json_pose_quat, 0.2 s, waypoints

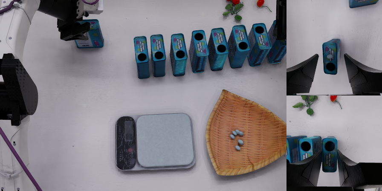R 517 -310 101, 64 10 -76, 14 -99 -1, 35. L 529 223 99, 17 -62 -76, -98 -5 -18, 69. Camera 1 13 855, 39 5 -92, 4 -100 -4
{"right": {"position": [0.517, -0.310, 0.101], "rotation": [0.029, -0.937, -0.065, -0.342], "gripper": 0.035}, "left": {"position": [0.529, 0.223, 0.099], "rotation": [0.168, 0.659, -0.669, 0.300], "gripper": 0.069}}

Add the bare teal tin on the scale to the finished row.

{"right": {"position": [0.513, -0.309, 0.093], "rotation": [0.024, -0.936, -0.062, -0.345], "gripper": 0.048}, "left": {"rotation": [0.169, 0.659, -0.669, 0.301]}}
